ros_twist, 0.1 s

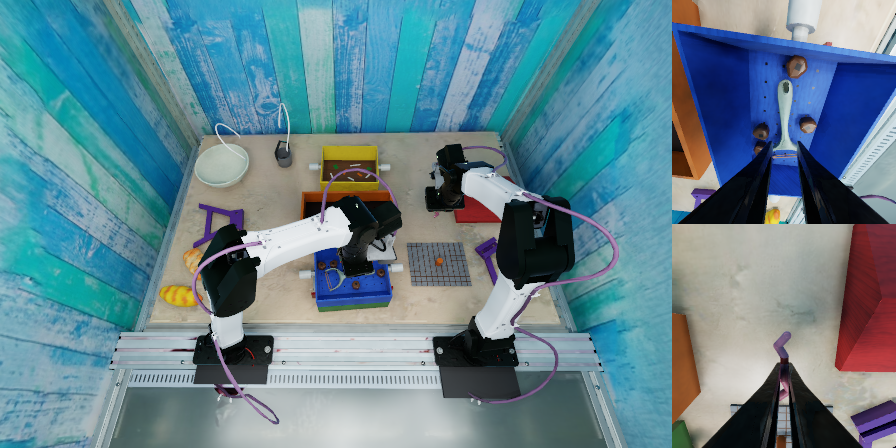R 402 -258 61, 27 0 -96, 1 -100 0, 8. L 186 -4 113, 1 -1 -100, -98 -22 0, 25. Camera -108 22 852, 49 3 -87, 1 -100 -2

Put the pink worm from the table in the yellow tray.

right_twist: {linear: {x: 0.043, y: 0.067, z: 0.058}, angular: {x: 0.25, y: -0.08, z: -0.13}}
right_gripper: {position: 0.007}
left_twist: {linear: {x: 0.000, y: 0.000, z: 0.000}, angular: {x: 0.00, y: 0.00, z: 0.00}}
left_gripper: {position: 0.024}
